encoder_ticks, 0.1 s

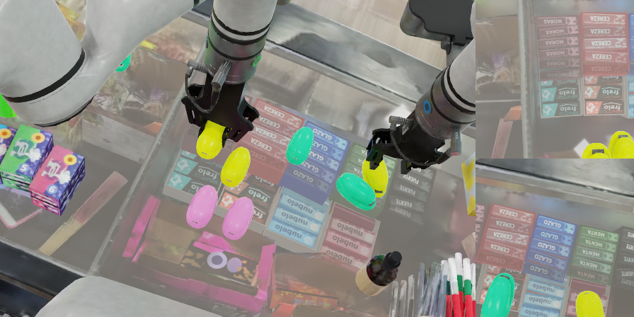R joints 85 82 -108 -37 -115 -99 190, 488 -175 71, 16 1 -99, 27 -96 4, 37. L joints -104 -98 100 22 120 103 -212, 433 48 61, 4 -2 -100, -2 -100 2, 24. Camera 0 -3 709, 53 1 -85, 33 -92 19
3016,2983,825,1632,742,925,4209,37,870,935,3185,2297,3418,3215,-361,24

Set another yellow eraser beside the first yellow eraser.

3023,3010,816,1693,732,967,4171,44,893,925,3187,2321,3421,3205,-370,0
